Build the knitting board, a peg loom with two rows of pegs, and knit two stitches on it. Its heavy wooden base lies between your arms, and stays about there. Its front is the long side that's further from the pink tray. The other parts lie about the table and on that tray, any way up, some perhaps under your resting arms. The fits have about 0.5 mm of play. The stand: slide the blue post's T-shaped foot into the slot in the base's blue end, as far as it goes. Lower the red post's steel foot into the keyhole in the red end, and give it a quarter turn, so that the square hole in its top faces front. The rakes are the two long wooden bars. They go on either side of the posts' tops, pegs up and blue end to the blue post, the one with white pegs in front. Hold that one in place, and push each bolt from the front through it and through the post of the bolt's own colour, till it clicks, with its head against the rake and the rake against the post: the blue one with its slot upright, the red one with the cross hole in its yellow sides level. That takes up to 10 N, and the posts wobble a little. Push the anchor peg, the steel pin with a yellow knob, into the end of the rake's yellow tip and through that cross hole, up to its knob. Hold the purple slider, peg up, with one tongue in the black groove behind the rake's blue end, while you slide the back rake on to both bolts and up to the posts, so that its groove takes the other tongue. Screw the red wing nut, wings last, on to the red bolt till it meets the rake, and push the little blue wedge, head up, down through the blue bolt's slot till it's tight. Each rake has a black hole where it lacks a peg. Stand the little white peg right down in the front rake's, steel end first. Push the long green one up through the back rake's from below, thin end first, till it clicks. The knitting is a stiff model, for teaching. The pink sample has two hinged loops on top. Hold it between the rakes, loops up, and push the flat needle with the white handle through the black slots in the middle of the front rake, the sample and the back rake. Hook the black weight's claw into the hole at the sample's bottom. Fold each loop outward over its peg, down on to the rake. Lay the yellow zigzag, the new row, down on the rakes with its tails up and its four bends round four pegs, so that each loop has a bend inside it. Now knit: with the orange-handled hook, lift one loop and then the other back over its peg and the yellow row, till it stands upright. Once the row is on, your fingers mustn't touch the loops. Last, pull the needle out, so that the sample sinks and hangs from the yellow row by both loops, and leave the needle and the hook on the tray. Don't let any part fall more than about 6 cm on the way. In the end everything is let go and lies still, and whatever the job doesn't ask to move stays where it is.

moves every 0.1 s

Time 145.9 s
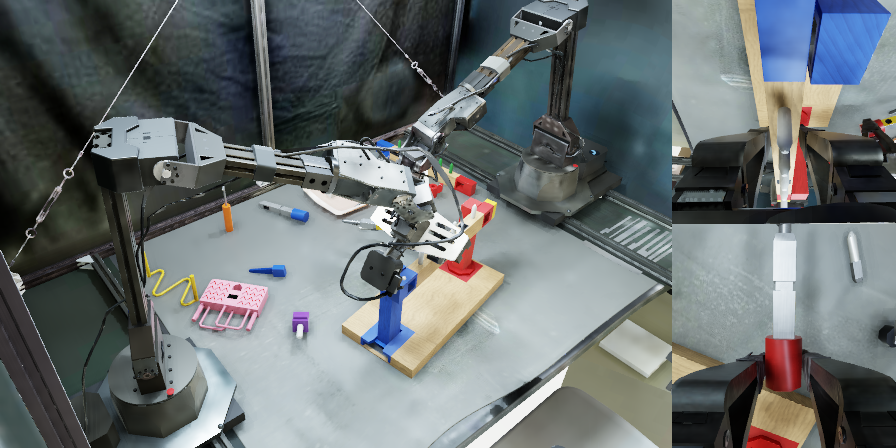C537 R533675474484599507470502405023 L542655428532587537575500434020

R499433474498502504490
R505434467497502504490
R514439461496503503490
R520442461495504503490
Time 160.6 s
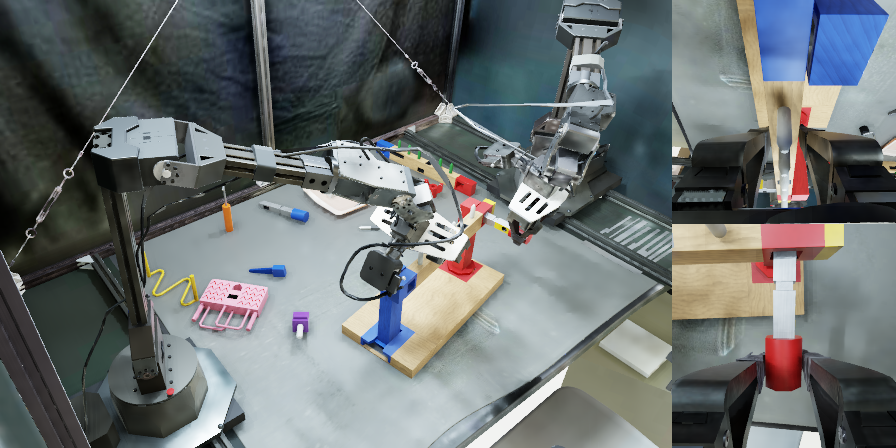C537 R581657442487597522431507428023 L542655428532587537575500434020

R481499514501503502490
R479499516501503502490
R476499518502504502490
R476500518503505502490
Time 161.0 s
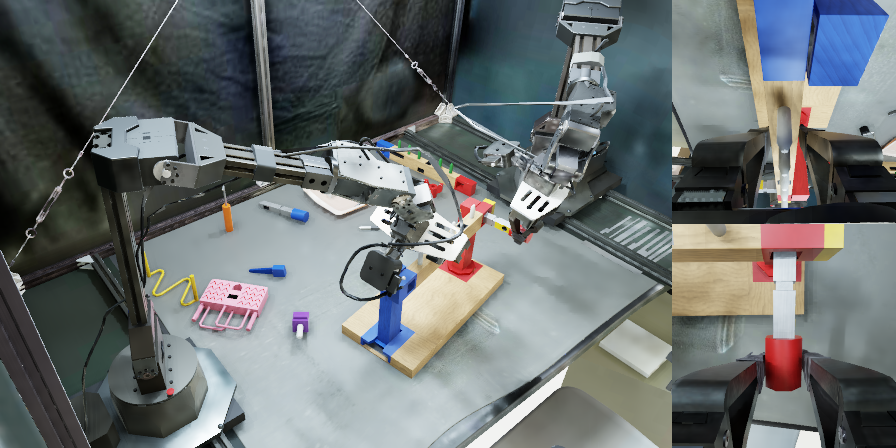C537 R581656443486597520433506426023 L542655429532587537575500434020

R476500517503506502490
R476500517503506502490
R476500517503506502490
R476500517503506502490
R475500516503506502490
R475500516503507502490
R476500516503506502490
R479500514503506502490
R482500512502505501490
R484500510502504501490
R486501508502504501490
R488501507501503501490
R490500505
R492500504
R492501504
R491500504
R491500504
R491501505
R491500504
R491500504
R491501505
R491500504
R491500504
R491501505
R491500504
R491500504
R491500504
R491501505
R492500504
R492500504
R483500512502504501490
R475500517503505502490
R470501521504507502490
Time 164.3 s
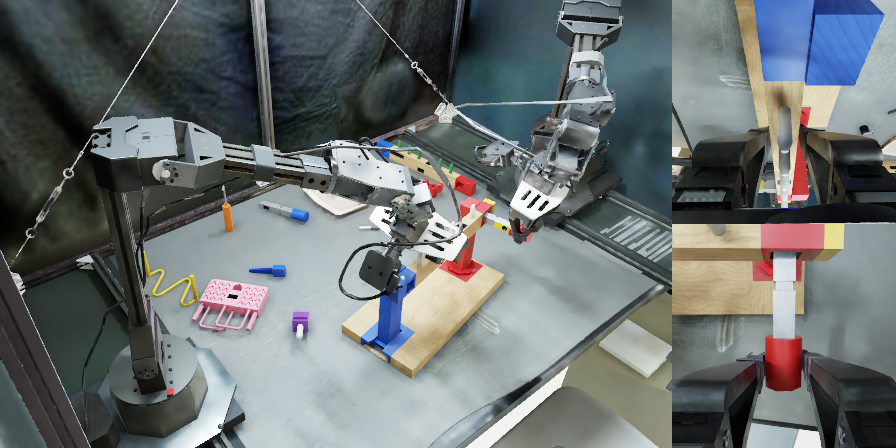C537 R581656443487597520433506426023 L542655429532587537575501434020

R471501521504507502490
R468501523503507502490
R466501525503506503490
R467500524504506503490
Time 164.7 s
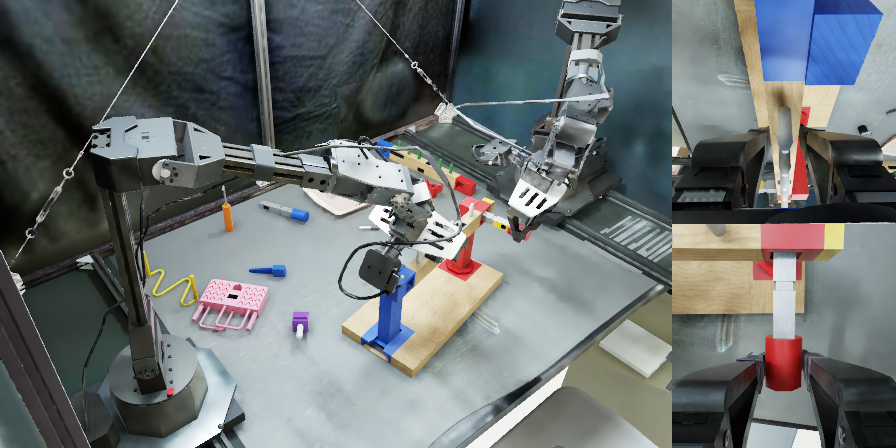C537 R581656444488597519434506425023 L542655429532587538576501434020

R468501523504507503490
R468502522504507503490 L501500498
R468501521504507503490
R468501522504507504490
R468502522504507503490
R468501521504507503490
R469501521504507503490 L500501498
R472502519504507503490
R474502517504506503490
R476502515503505503490 L500501498
R479502513503505502490
R481502512503504502490
R483502510502504502490
R484502509502503501490
R484502509502503502490
R484502509502504502490
R484502510502504501490
R484502510502503501490
R483502510502504502490
R483502510502504502490
R483502510502504502490
R483502510502504502490
R484502510502503501490
R483502510502503502490
R484502510502504502490
R483502510502504502490
R484502510502503502490
R474503517504507503490
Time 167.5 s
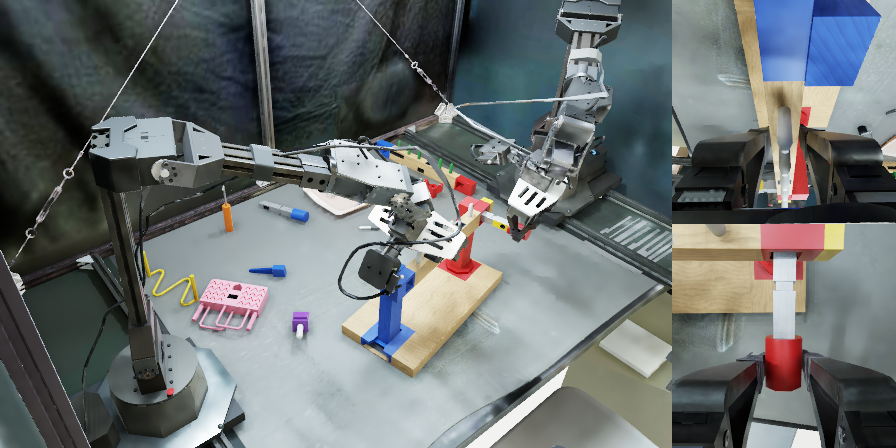C537 R580656444488598518434506425023 L541655429532587538576500435020

R466503522506509504490
R462503525507510504490
R463504524507510504490
R464503523506509504490
R464503523506509505490
R464503523506509504490
R464503523506509504490
R464503523506509504490
R464503523506509504490
R464503523506509504490
R470504519505508504490
R474503516504507503490
R477503513504506503490
R480504511504505502490
R481504510503505502490
R483504508503504502490
R485504506503503502490
R487504505502503502490
R489504503502502501490
R489504504502503501490
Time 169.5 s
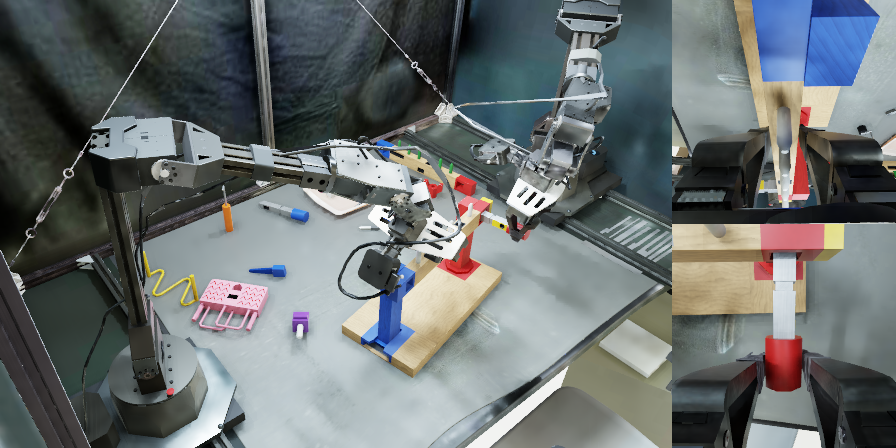C537 R580656444488597519433506426023 L541655429532587538576501434020

R489504504502503501490
R488504504502502502490
R489504504502502501490
R489503504502502501490
R489504504502502501490
R489504504502503501490
R488504505502502501490
R489504504502502501490
R488504505502502502490
R488504505502502502490
R489504504502502501490
R489504504502502501490
R489504504502502501490
R488504505503502501490
R478505513504505502490
R469505519505507504490
R463505524506509504490
R463505523507509504490
R464505523507508504490
R464505524506508504490
R464505523506508504490
R464505523506508504490
R464505522506508504490
R464505522506508504490
R464505522506508504490
R464505522506508504490
R470505518505507504490
R474505515504506503490
R477505512504505503490
R479505511503504502490
R482505509503504502490
R483505507503503502490
R486505506502503501490
R488505504502502501490
R489505503
R490505503
R489505503
R489505503
R489505503
R489505503
R489505503
R489505503
R489505504
R489505504
R489505503
R489505503
R489504503
R489505503
R489505503
R493504502501501502490
R496504502500500503490
R498503501499500504490
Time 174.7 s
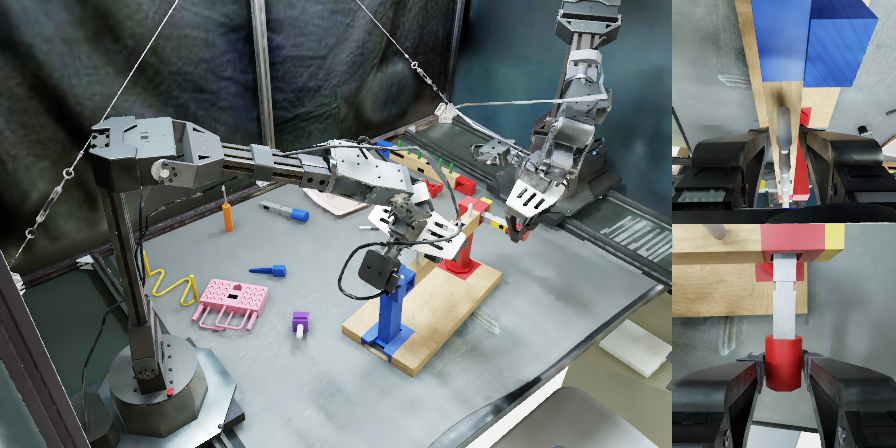C537 R580656444486597518433504426023 L542655429532587537575500434020

R500502501499500504490
R503501499499499503490
R507500496498498504490 L499501503
R509501495498498503490 L498500505
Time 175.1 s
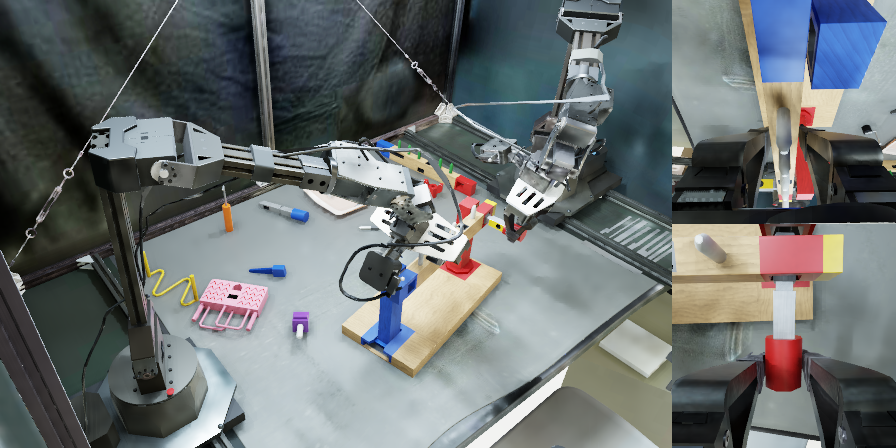C537 R579657444481597517433500426023 L542655428533587537574500433020

R509500495499498502490 L498501505
R507500496 L497500506
R507500497 L497500506
R507500497 L497501506
R507500497 L497500505
R507500497 L498500505
R507500497 L497500506
R507500497 L497500506
R507500497 L497501505
R507500497 L497500505
R507500497 L497500505
R507500498 L497500505
R507500498 L497500505
R501499501 L497501506
R497499505500500500490 L498500506
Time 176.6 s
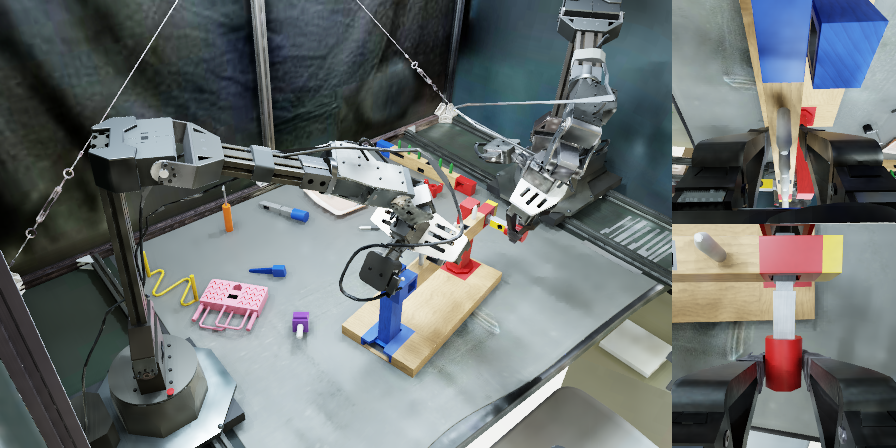C537 R579657444480596516433499426023 L542655428533587537574500433020

R493499507 L498500505501498501490
R493499506 L499500506
R493499506 L499501504
R492499507 L500502503
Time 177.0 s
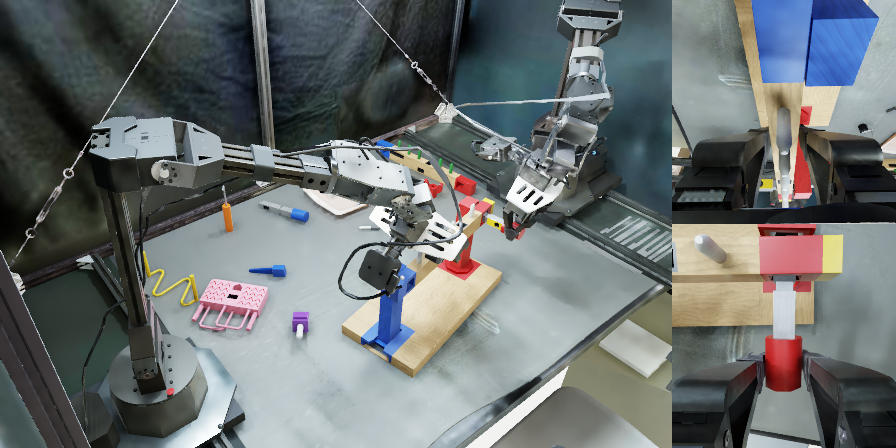C537 R578657445480597516433498425023 L542655429532587538575502434020

R492499507 L500502502
R494499505 L501502502
R494499505 L501501501
R495499505 L501501501
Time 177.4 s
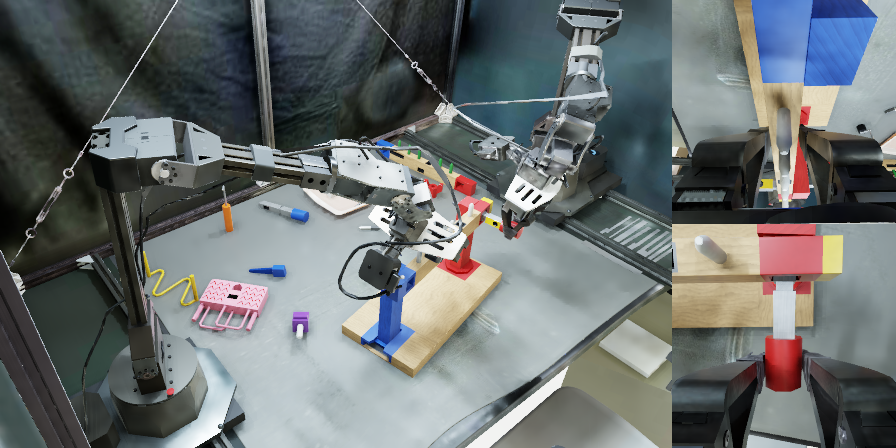C537 R578657446480597516434498425023 L541655429532587538576501435020

R494499504 L501502501
R495499504 L501502502
R495499504 L501502501
R495499504 L501501501
R495500504 L501501501
R498500502 L501501502
R500500500500500500490 L501501501
R502499498499499499490 L500502501
R502500499 L501501501
R502499498 L500502501
R502499498 L501501501
R501499499 L501501501
R501499499 L500502501
R501499498
R501499498 L501501501
R501499498 L500502501
R501500498
R502500499 L501501502
R502500499 L501501502
L501501502
hold
R497500502500500501490
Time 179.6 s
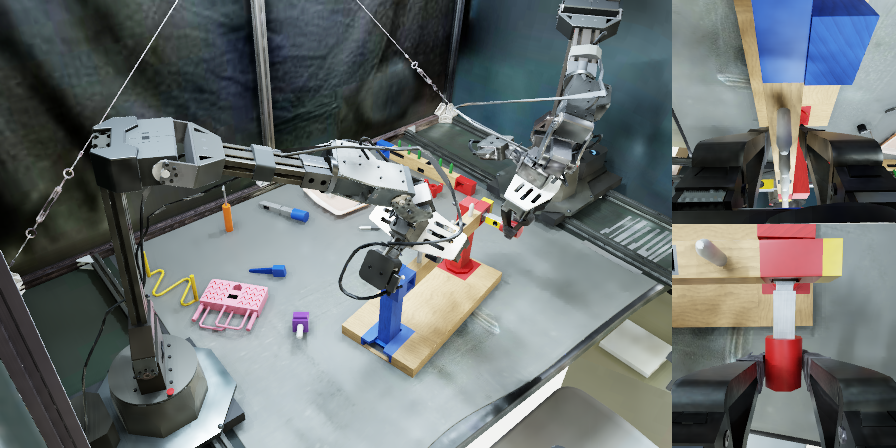C537 R578656446480597515434498425023 L542655429532587538576501434020

R492500505501501501490
R490500506
R491500506
R490500506
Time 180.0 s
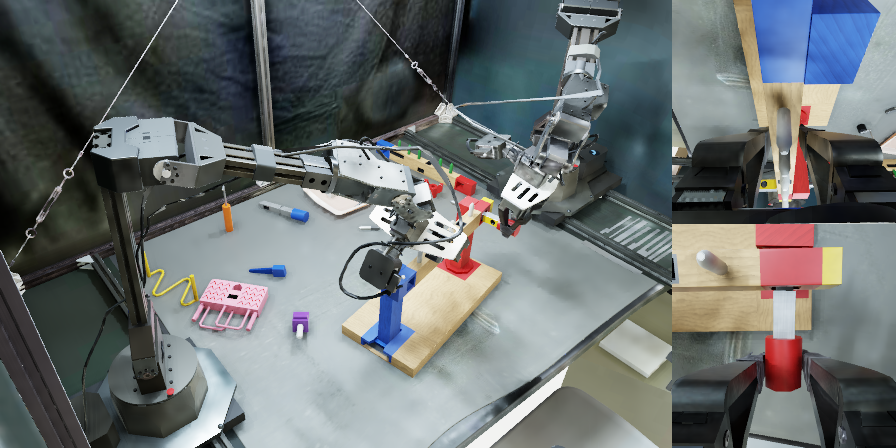C537 R577657447480597516434499425023 L542655429531587538576502435020

R490499507
R490499507
R492500505
R492500504
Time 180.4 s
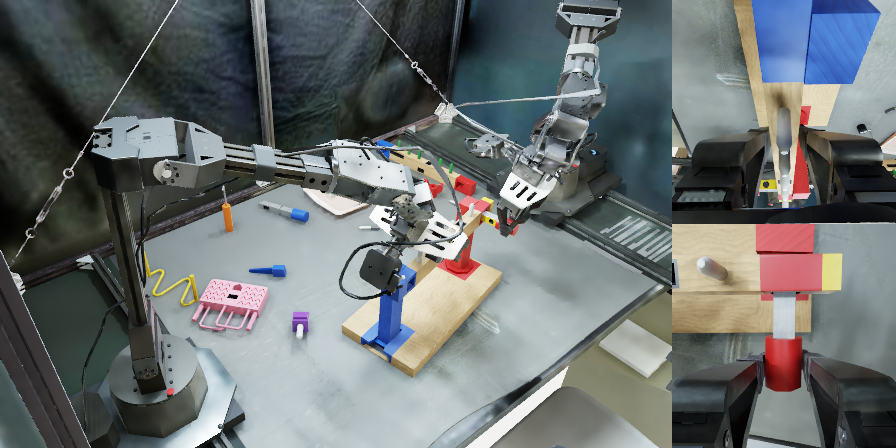C537 R576656448480597516434499425023 L542655429531587538576502435020

R492500504
R492499504
R492500504
R492500504
R492499504
R494499502
R496499500499501501490
R498499498
R498499499
R498499500
R498500500
R498500500
R498499500
R498500500
R498499500
R498500500
R498500500
R498500500
R498500500
R498500500
R498500500
R493500504
R489500507501501501490
R486500510
R486500510
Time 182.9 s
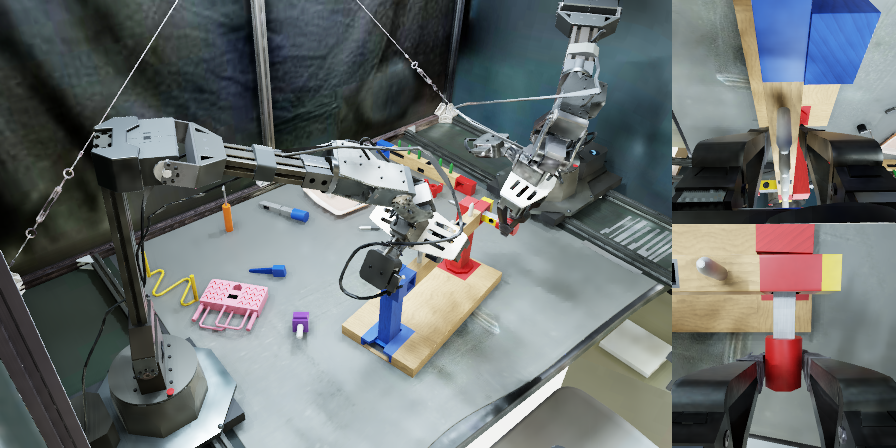C537 R576656448480597515435499424023 L542655429531587538576502435020

R484500511501503501490
R482500513501503501490
R481500514501503501490
R481500513502504502490
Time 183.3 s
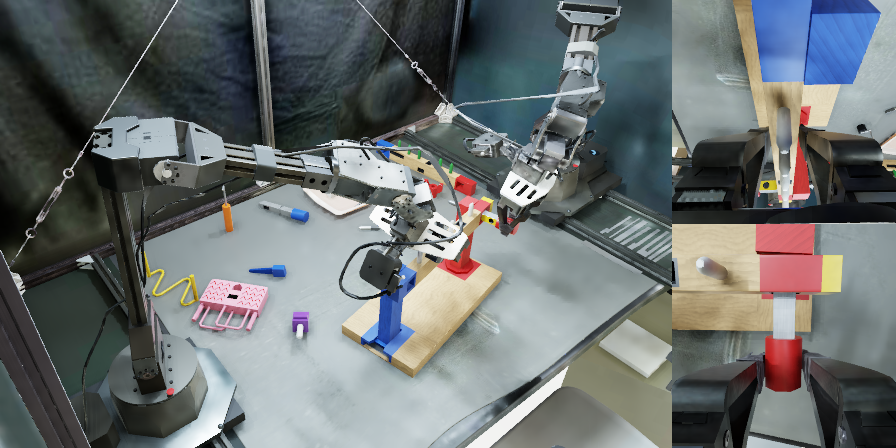C537 R576656448481597514436498423023 L542655429531587538576502435020

R481500513502504502490
R481500512502504502490
R481500513502504502490
R481500513502504502490
R481500513502504502490
R481500513502504502490
R481500512502504502490
R483500511502504502490
R486500509501503501490
R487500507501503501490
R487500508501503501490
R487500507501503501490
R487500508501503501490
R487500507501503501490
R487500508501503501490
R487500507501503501490
R487500508501503501490
R487500507501503501490
R487500508501503501490
R487500507501503501490
R486500508501503501490
R486501508501503501490
R486500508501503501490
R487500508501503501490
R487500507501503502490
R481500511502504502490
R476500514503506503490
R474500516503507503490
R474500516503506503490
R475500515503506503490
R475500515503506503490
R475500515503506503490
R476501516504506503490
R475500515503506503490
R476500514503506503490
R476500515503506503490
R479500512503505503490
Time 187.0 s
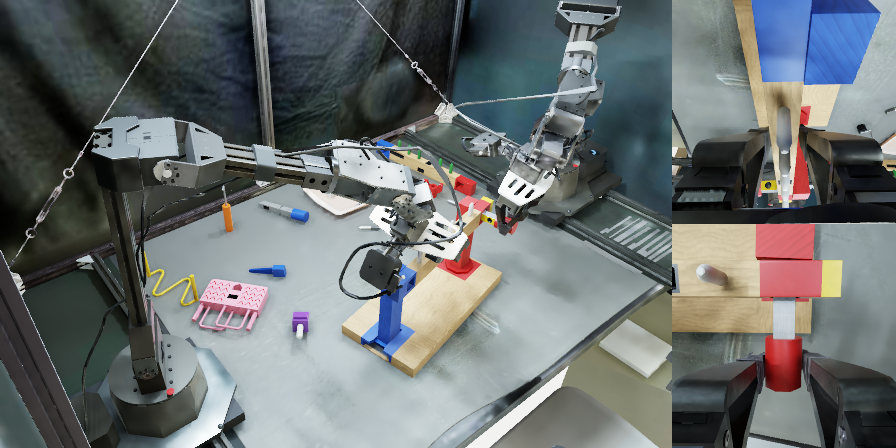C537 R576656449481597514436498424023 L542655429531587538576502435020

R482500510503504502490
R485500508502503502490
R489501504
R491501503501502501490
R493501501
R493501501
R493501501
R492501502
R492500502
R492501502
R492501501
R492501501
R492500501
R492501501
R492501501
R492501502
R492501502
R492501501
R492501501
R492501502
R492501501
R492501501
R492501502
R492501502
R492501501
R483501510502503502490
R476501516503504502490
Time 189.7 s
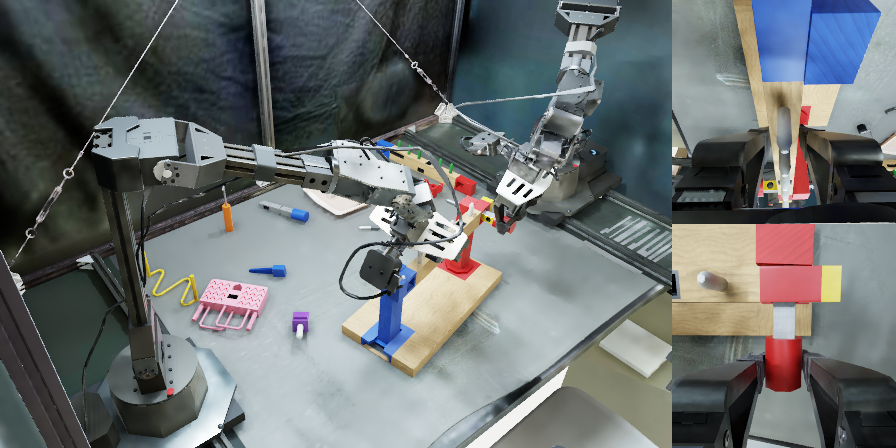C537 R575656449481597514435498424023 L542655429531587538576502435020

R472500520503505503490
R469500523503505503490
R466500525503506503490
R466500525503507503490
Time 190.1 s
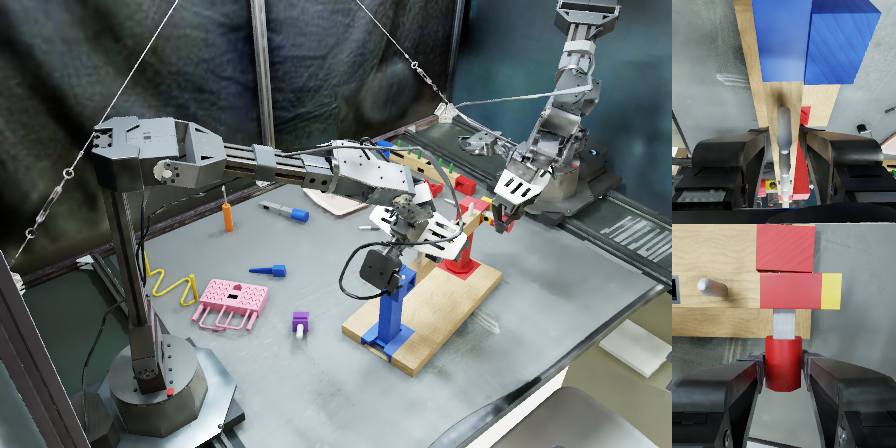C537 R573656451481597515435499424023 L542655429531587538576502435020

R468500523503507503490
R480499514502504502490
R482499513502503503490
R482499513502503503490
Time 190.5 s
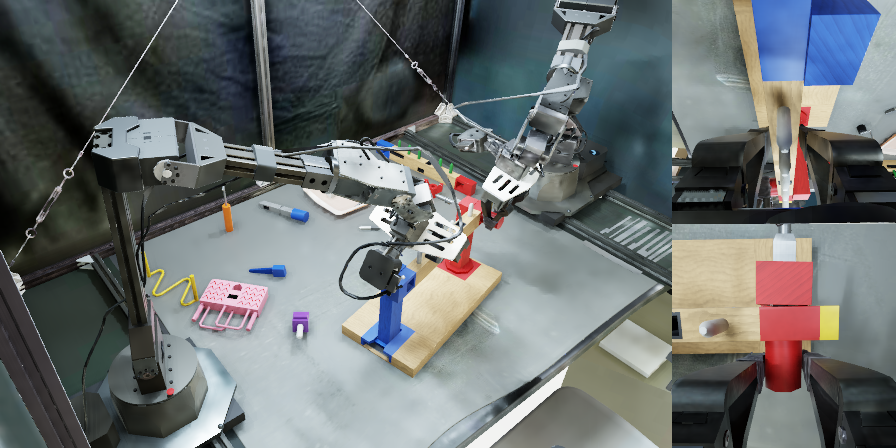C537 R571656452481597515434499425023 L542655429531587538576502435020

R481499513502504503490
R482499513502504502490
R482499513502503503490
R485499510502503502490
R487499508502502502490
R489499506
R492500504501501501490
R494500502
R495500501500500501490
R496499500
R496500501
R496500501
R496500501
R496500501
R496500501
R496500501
R496500501
R496500501
R496499501
R496500501
R496499501
R497500500
R497500500
R496499501
R496499501
R496500501
R497499500
R499499498
R500499496500499501490
R501499496500499500518
R500500497500499500518
R500500497499500500515
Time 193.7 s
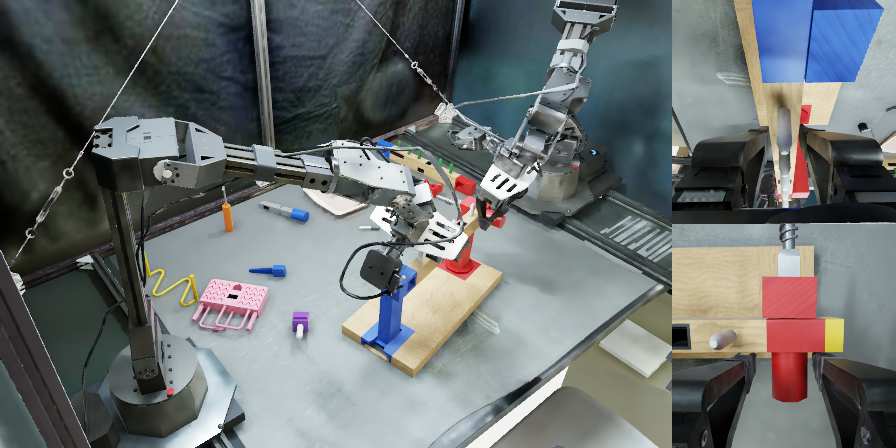C537 R569656453479596516434498425039 L542655429532587539575502434020

R505501495
R506502495
R507501495 L499501499
R508501495
R506501496 L499501499
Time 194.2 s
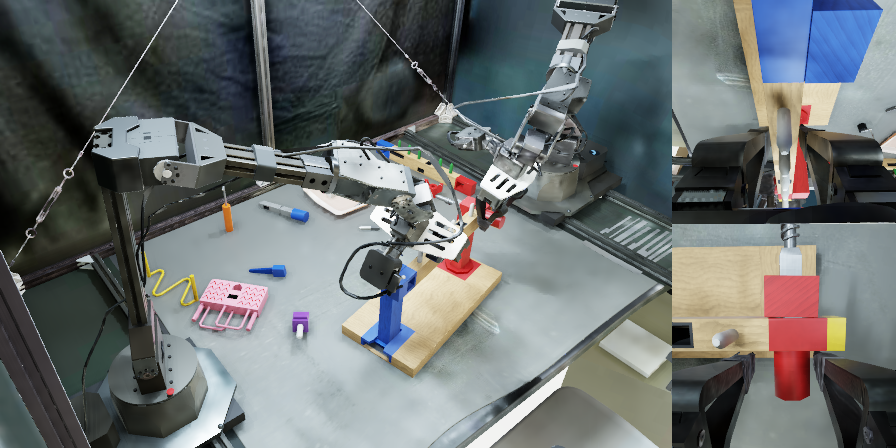C537 R569656453479597515434497425040 L542655429532587539575502434020

R506501496
R506501496
R506501496
R506501496
R505501497
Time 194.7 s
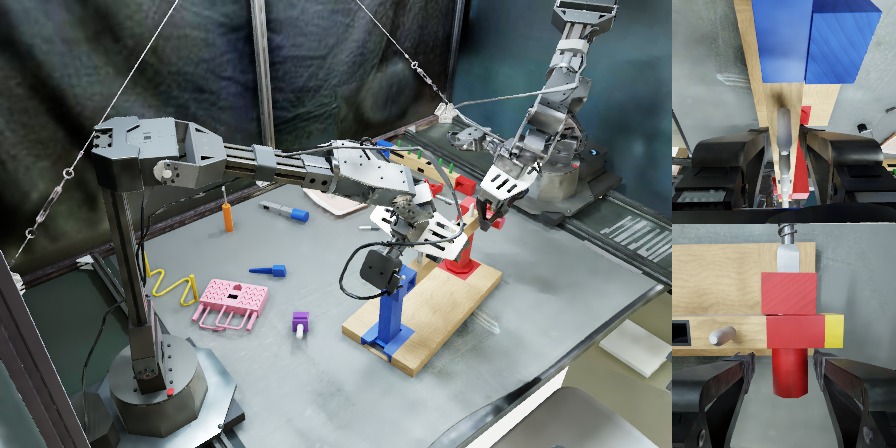C537 R570656452480597515434498425040 L542655429532587538575502434020

R503500498
R503500498
R504501498
R502501499
R502501499
R503501499
R503501499
R503501499
R503501499
R502501499
R503501499
R502501499
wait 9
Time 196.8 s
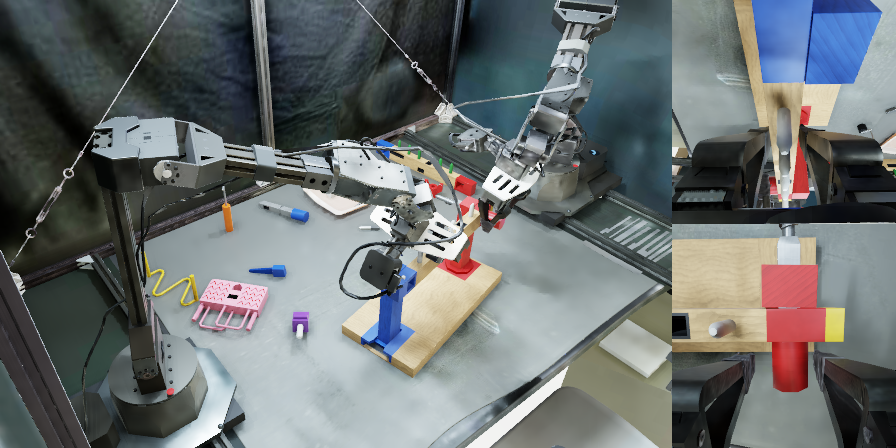C537 R570656452480597514434498425040 L542655429531587538575502434020

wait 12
R502488498
R505477498
R506464495500496500500
R506454493499493500500
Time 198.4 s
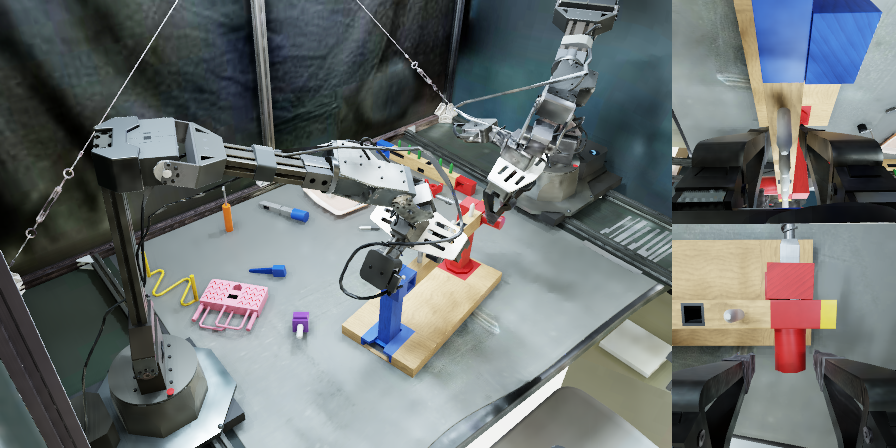C537 R572649450480597515436499423040 L542655429531587538575502434020

R502459494497487499500
R499468496496483498500
R496479499496480498500
R494483501495480498500
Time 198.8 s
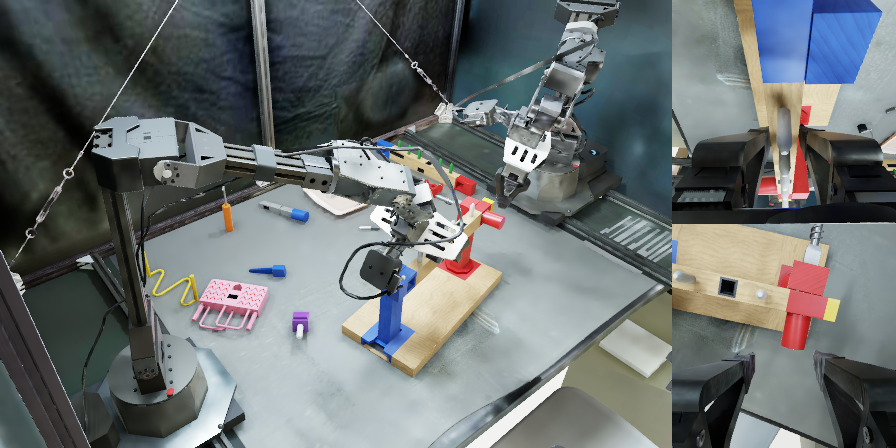C537 R572640449481598509455500411040 L542655429532587538575502434020

R492487500495480499500
R491490500495481500500
R492492500495481501500
R492493501495481502500
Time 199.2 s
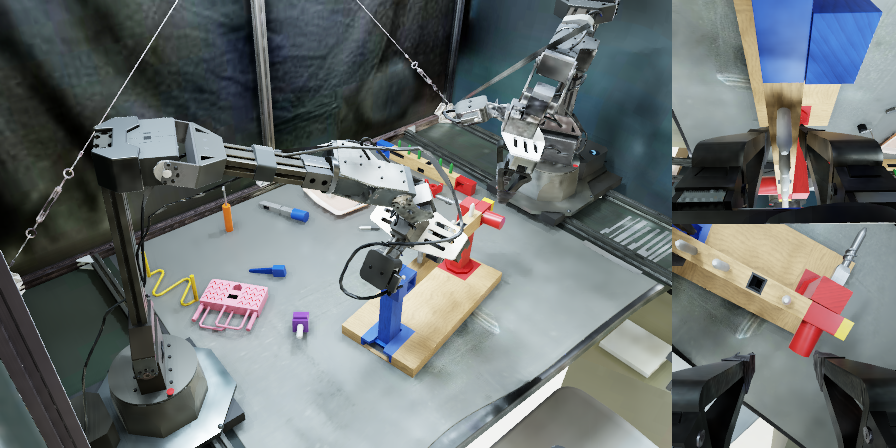C537 R570637448480598499480495402040 L542655429532587538575502434020

R492496502495480502500
R492497502496480503500
R492498502496480503500
R491498502496481504500
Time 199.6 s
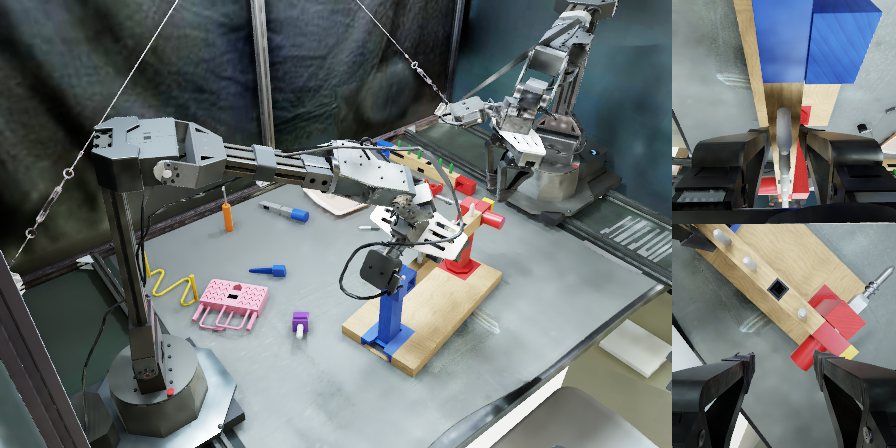C537 R567637447479597490507491401040 L542655429532587538575502434020

R491499502496481504500
R491500502496481505500
R490501501496481506500
R490501501496481507500
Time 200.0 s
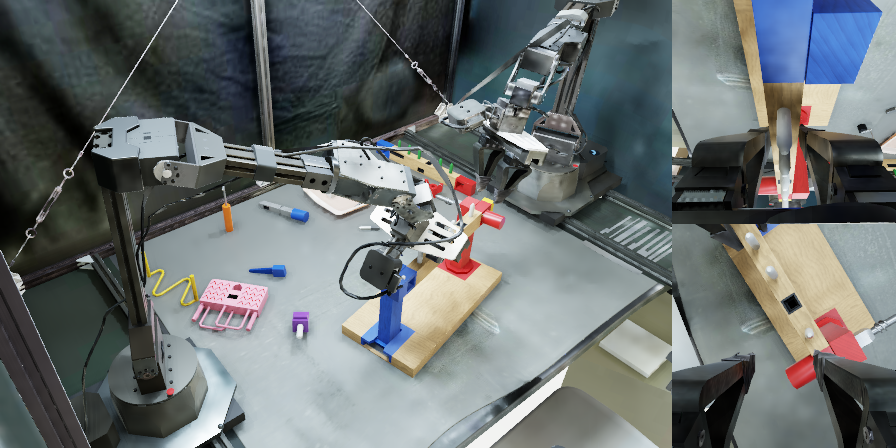C537 R564638447477595481533490406040 L542655429532587538575502434020

R489501500496481507500
R489502501496481508500
R487503501496482509500
R487505500496482509500
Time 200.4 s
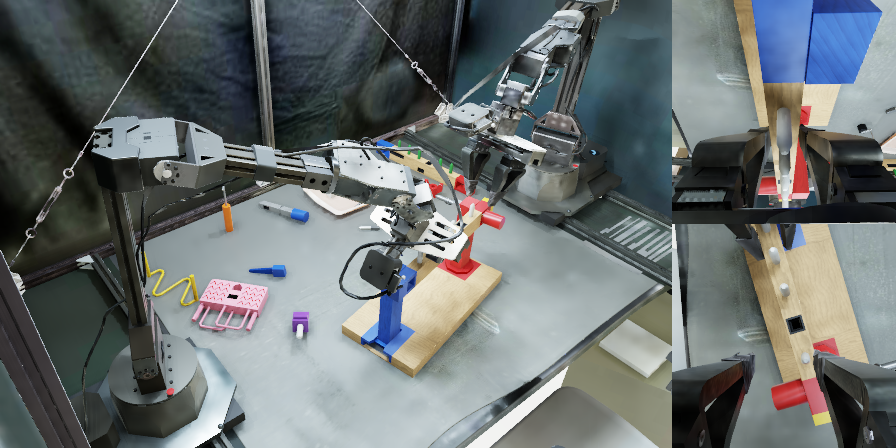C537 R560639446473592472556492418040 L542655429532587538575502434020

R486508499497483510500
R486509499497484510500
R490506500498489507500
R492507500498495504500
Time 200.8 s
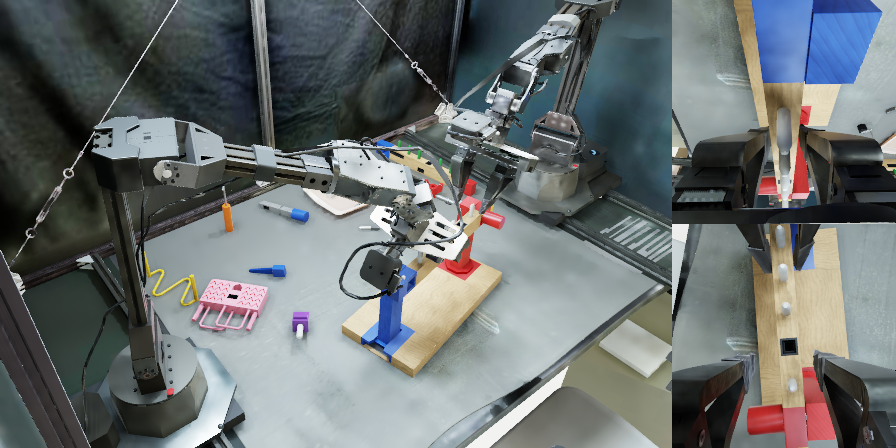C537 R556642445470589466571497430040 L542655429531587538575502434020

R494507500498497503500
R494509500499498502500
R495509500499498501500
R495510500500498501500
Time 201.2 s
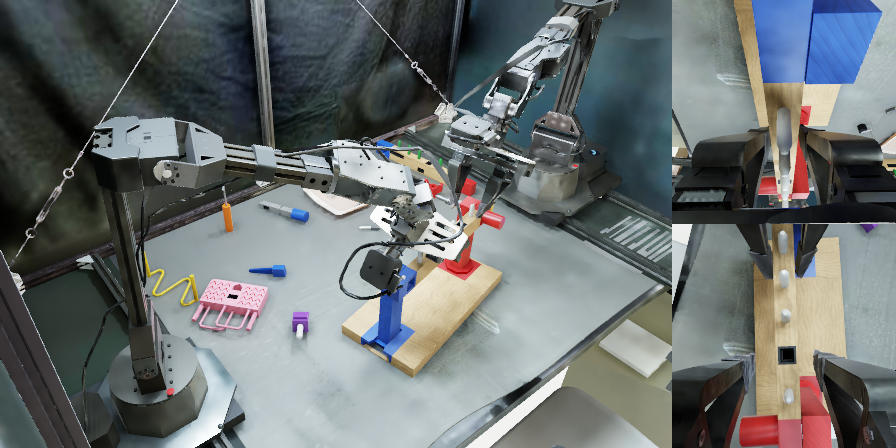C537 R555644444469588463574498433040 L542655429531587538575502434020

R495512500500498501500
R494512500500498501500
R496509501
R497506502
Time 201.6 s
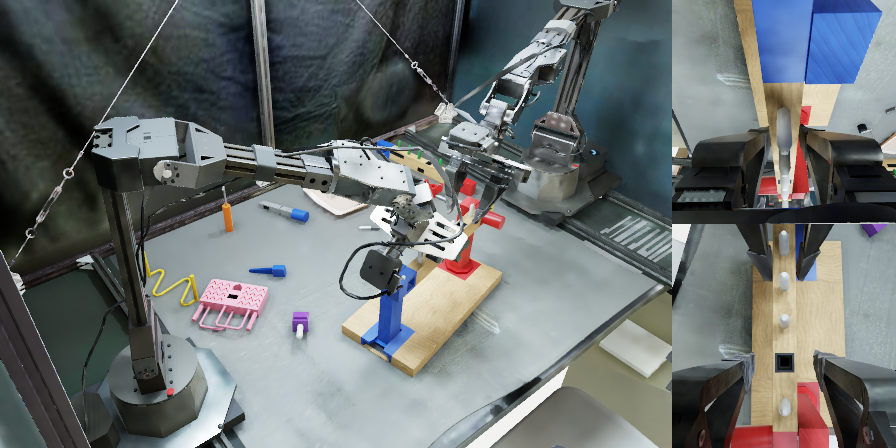C537 R554646444468587463576499434040 L542655429531587538575502434020

R498504503
R498504503
R498504503
R498504503
R498503502
R498503502
R499504502
R499502502
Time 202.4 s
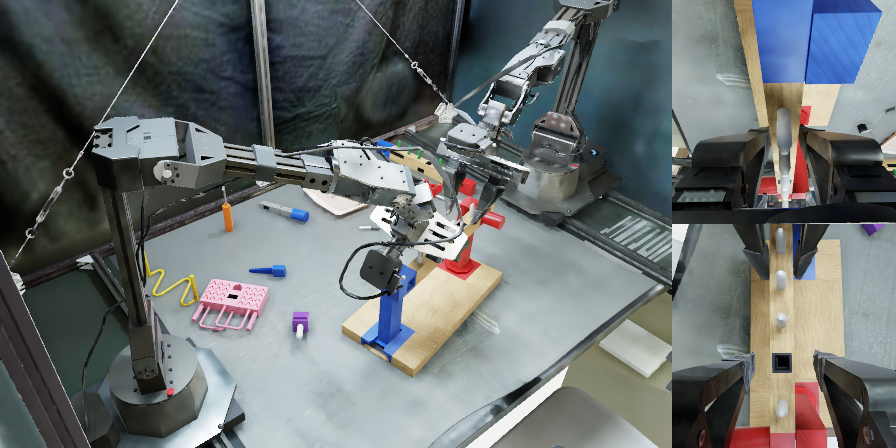C537 R553647444468587463575499434040 L542655429531587538575502434020

R500502502
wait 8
R498505497
R497511494500500501500
R497510495
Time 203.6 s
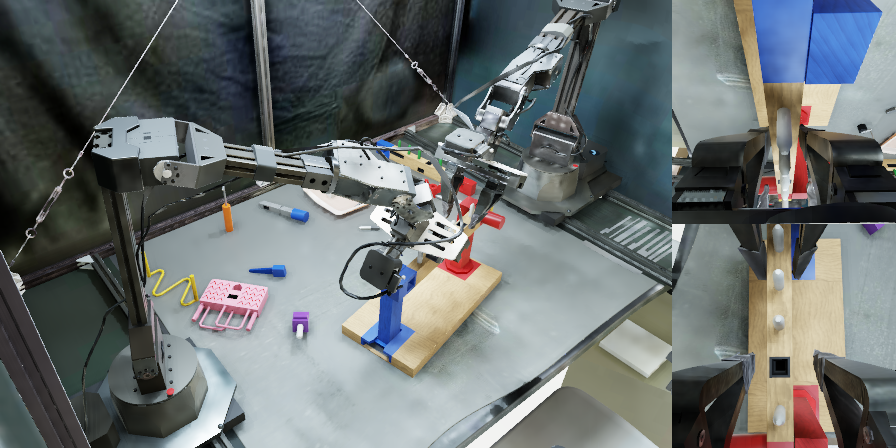C537 R552649444468587463575499434040 L542655429531587538575502434020

R498510495
R498510494
R498511494
R499508496
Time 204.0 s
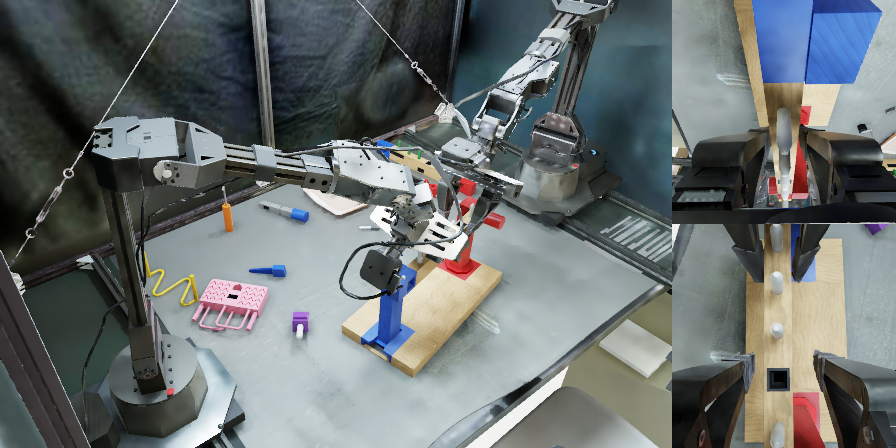C537 R551653442468587463575500434040 L542655429531587538575502434020

R499508496
R499508496
R500508495
R499507496
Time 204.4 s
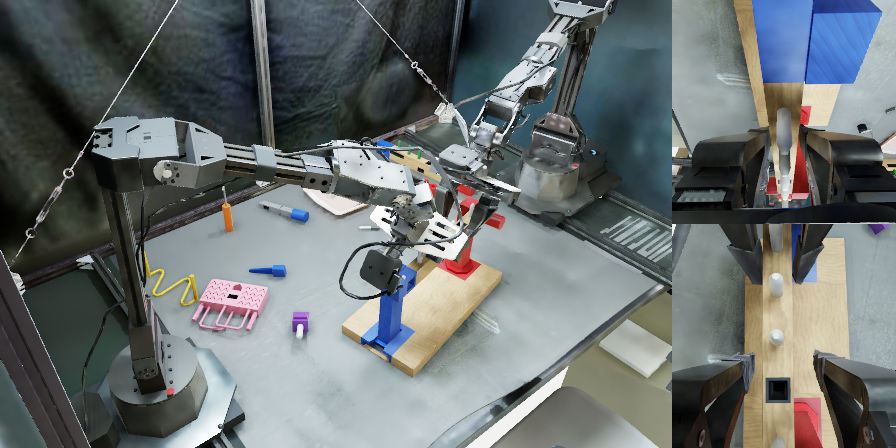C537 R550655441468587463575500434040 L542655429531587538575502434020

R500505497
R501503498
R501502499
R501501499
hold
R502501499
hold
R502501499
hold
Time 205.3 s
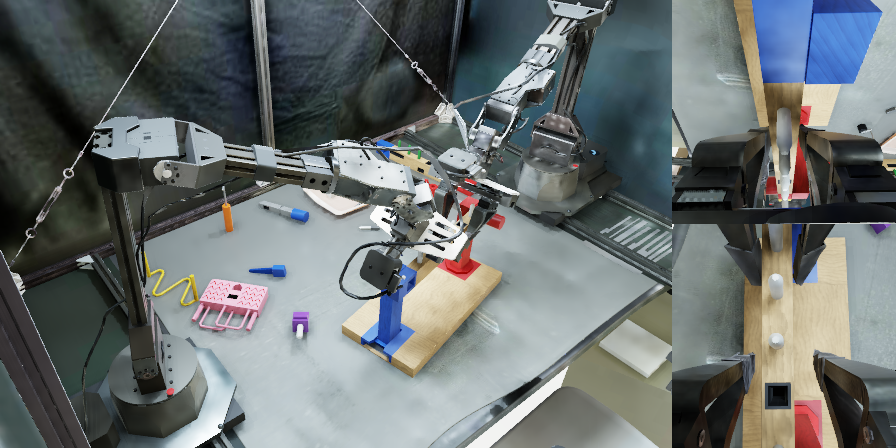C537 R550656441468587463575500434040 L542655429531587538575502434020

hold
hold
R502500499
hold
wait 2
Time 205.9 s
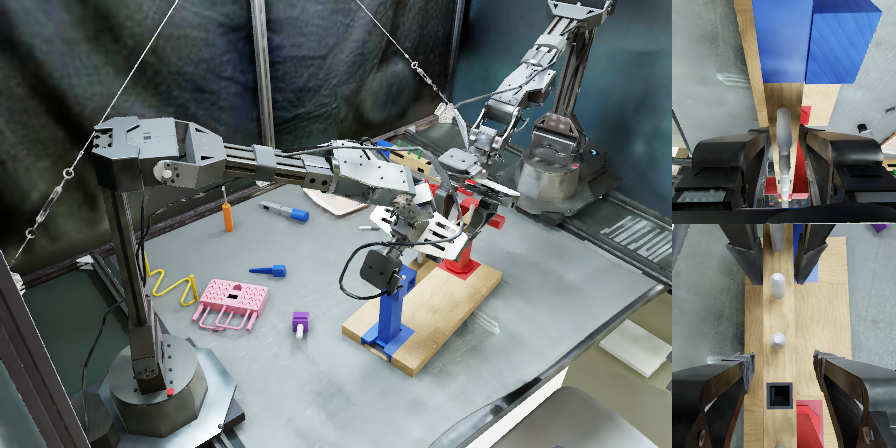C537 R550656441468587463575500434040 L542655429531587538575502434020

R501500499499500501460
R501500499499500500460
R500499499500500500475
R498498500500500501481
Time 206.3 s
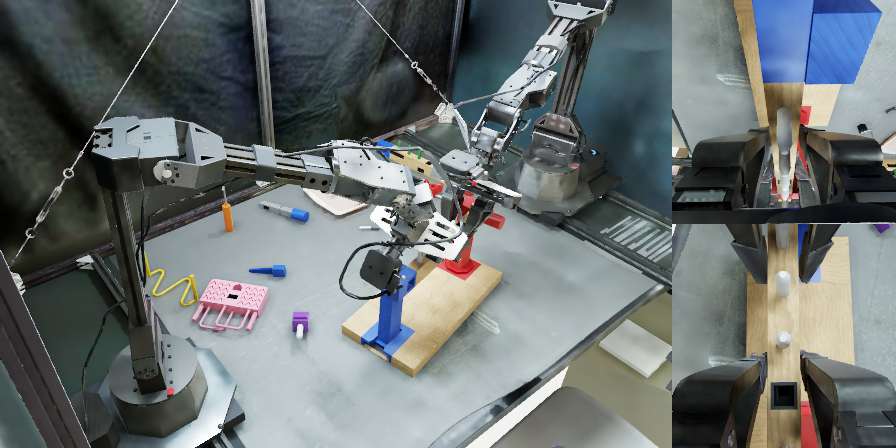C537 R551656440468587462575500434020 L542655429531587538575502434020

R498499501500500500481
R498499501500500500481
R498499501
R499498501
R498499501
R498499501
R498499501
R498499501
R498499501
R499498501
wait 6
R498498500
hold
hold
hold
R498496499499500501490 L499500499500500500517
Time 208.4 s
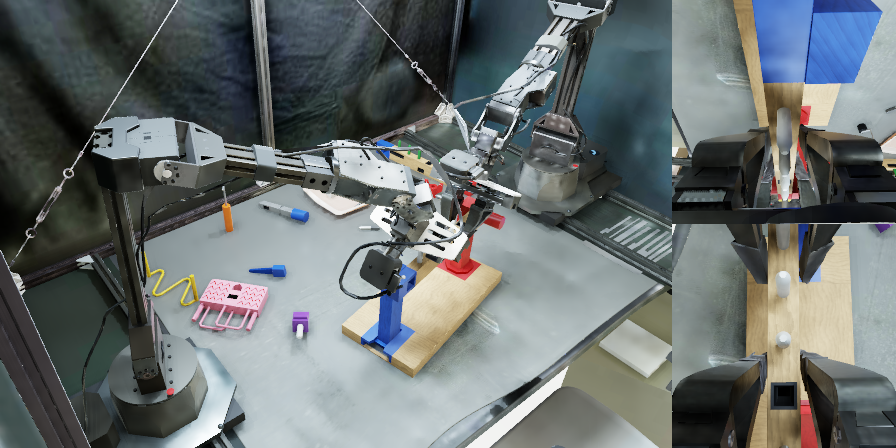C537 R551656440468587463575500434020 L542655429531587539575502434021

R497494497498500502490 L500500499500500500517
R496491496497501502490 L500501500500500500514
R495489494496501503490
R495489495497500503490
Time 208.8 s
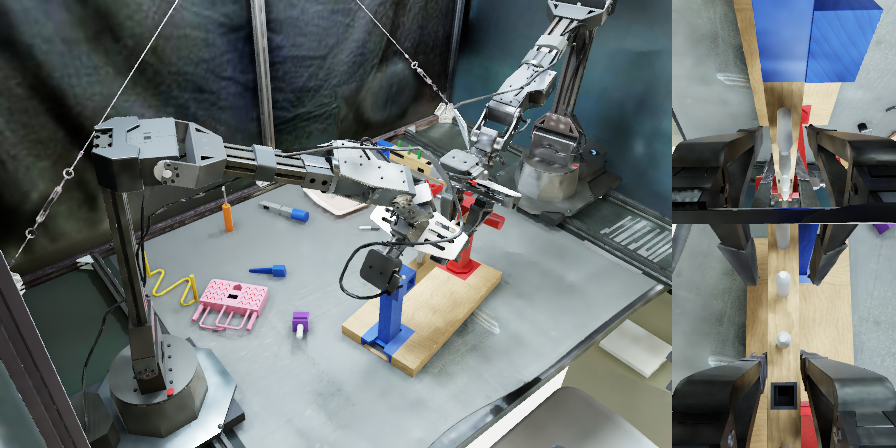C537 R550656440468587462576500434020 L542655429532587539575502434036

R496489495497500502490
R497490496497500502490
R497491496497500502490
R496491497498500502490
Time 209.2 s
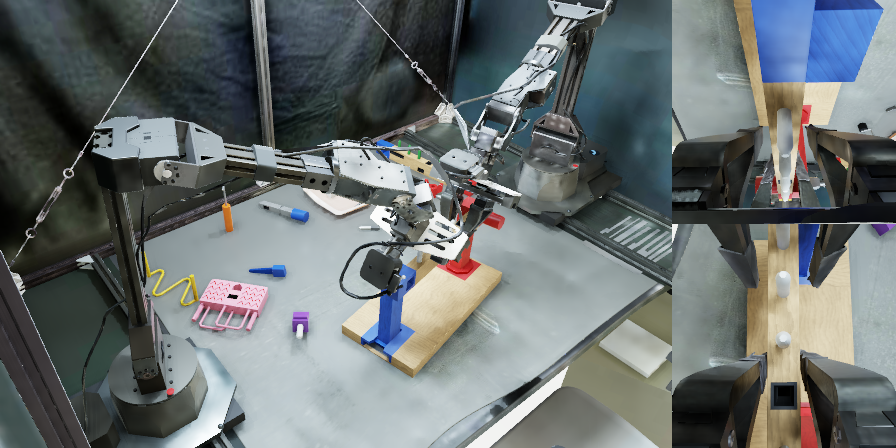C537 R550656440468587462575499434020 L542655429532587539575502434036

R496491497498500502490
R497491497498500502490
R497491496497500502490
R497490496497501502490
R497491496497501502490
R497491496497500502490
R497491496497500502490
R497491496498500502490
R496491497498500502490
R497492497498500502490
R497491496497500502490
R496491496497500502490
R496490496497500502490
R497491496498500503490
R497492497498501502490
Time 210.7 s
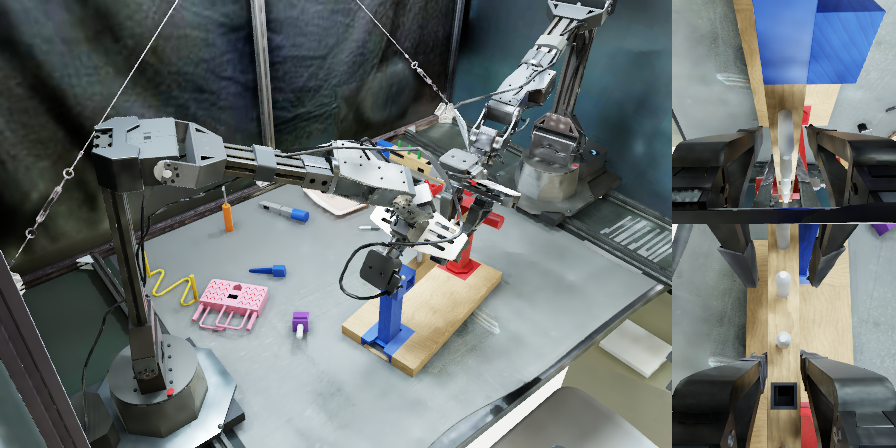C537 R550656440468587462576500435020 L542655429532587539575502434036

R497491495497500502490
R498492496497500502490
R497492496498500502490
R497491496498500502490
R498492496498500502490
R497492496498500502490 L495490495
R497490496497500502490 L492479491
